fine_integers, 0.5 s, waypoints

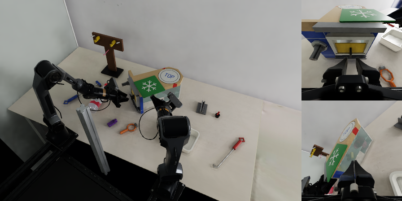R 344 -122 148, 83 38 -41, -2 -72 -70, 0. L 333 91 95, 60 -60 -54, -71 -71 0, 23. Camera -352 -370 993, 60 27 -75, 41 -91 0
34427,-12169,14786,-21443,4803,-11280,0,33293,9130,9497,22815,-9464,12559,2317

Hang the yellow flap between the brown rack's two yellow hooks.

34337,-12505,14488,-21469,4907,-11303,0,36551,6248,9965,21902,-8917,13863,2242
